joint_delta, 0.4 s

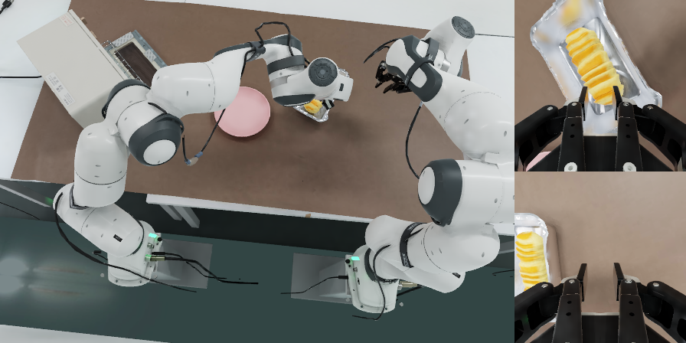R joints -28 -3 27 -127 19 129 11, 546 -368 140, 10 24 -97, -38 -89 -26, 30. L joints -33 31 -29 -90 41 134 -21, 514 -166 111, 39 -12 -91, -77 -58 -25, 32. Camera -145 -10 1166, 32 2 -95, 10 -99 1

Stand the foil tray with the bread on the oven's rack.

R500500500500500500500499 L531424481371561567642499
